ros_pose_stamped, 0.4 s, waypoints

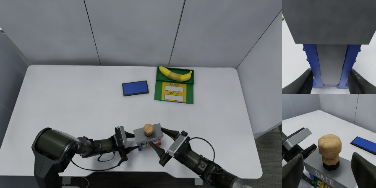R 225 -43 213, 60 76 -26, 78 -62 -1, 62. L 241 41 59, 26 -83 -49, -96 -30 -1, 46. Camera 17 27 952, 46 0 -89, 3 -100 2
right_pose: {position: {x: 0.2245, y: -0.0427, z: 0.2130}, orientation: {x: -0.716, y: -0.343, z: -0.546, w: 0.267}}
right_gripper: {position: 0.0620}
left_pose: {position: {x: 0.2410, y: 0.0410, z: 0.0595}, orientation: {x: 0.693, y: -0.513, z: 0.410, w: 0.298}}
left_gripper: {position: 0.0461}

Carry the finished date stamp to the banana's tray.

right_pose: {position: {x: 0.2507, y: -0.0150, z: 0.2076}, orientation: {x: -0.712, y: -0.365, z: -0.543, w: 0.255}}
right_gripper: {position: 0.0615}
left_pose: {position: {x: 0.2401, y: 0.0430, z: 0.0564}, orientation: {x: 0.696, y: -0.515, z: 0.405, w: 0.294}}
left_gripper: {position: 0.0001}
